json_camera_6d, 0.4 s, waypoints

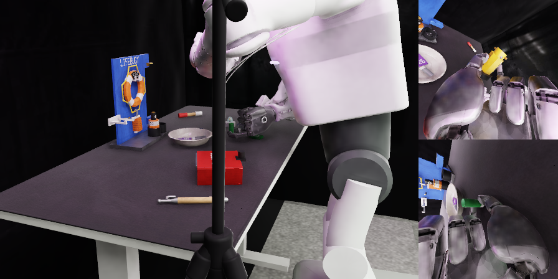R 79 -26 1402, -83 20 52, 51 -8 85, 13, tips -46 -84 192, -45 -107 193, -28 -78 95, -8 -81 90, 11 -88 80. L 16 -272 1260, -48 -25 84, 83 -45 34, 31, tips -49 80 190, -50 123 192, -28 84 91, -7 86 85, 10 93 75. Camera 391, 0 -96 -28
{"right": {"position": [0.079, -0.026, 1.402], "rotation": [-0.211, -0.977, 0.034, 0.515, -0.081, 0.854], "gripper": 0.013, "thumb": [-0.046, -0.084, 0.192], "index": [-0.045, -0.107, 0.193], "middle": [-0.028, -0.078, 0.095], "ring": [-0.008, -0.081, 0.090], "little": [0.011, -0.088, 0.080]}, "left": {"position": [0.016, -0.272, 1.260], "rotation": [-0.292, -0.858, -0.423, 0.829, -0.448, 0.336], "gripper": 0.031, "thumb": [-0.049, 0.080, 0.190], "index": [-0.050, 0.123, 0.192], "middle": [-0.028, 0.084, 0.091], "ring": [-0.007, 0.086, 0.085], "little": [0.010, 0.093, 0.075]}}

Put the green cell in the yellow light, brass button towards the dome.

{"right": {"position": [0.072, -0.068, 1.391], "rotation": [-0.142, -0.988, -0.054, 0.473, -0.116, 0.873], "gripper": 0.000, "thumb": [-0.046, -0.084, 0.192], "index": [-0.045, -0.107, 0.193], "middle": [-0.028, -0.078, 0.095], "ring": [-0.008, -0.081, 0.090], "little": [0.011, -0.088, 0.080]}, "left": {"position": [0.016, -0.272, 1.260], "rotation": [-0.290, -0.858, -0.424, 0.830, -0.446, 0.335], "gripper": 0.000, "thumb": [-0.049, 0.080, 0.190], "index": [-0.050, 0.123, 0.192], "middle": [-0.028, 0.084, 0.091], "ring": [-0.007, 0.086, 0.085], "little": [0.010, 0.093, 0.075]}}
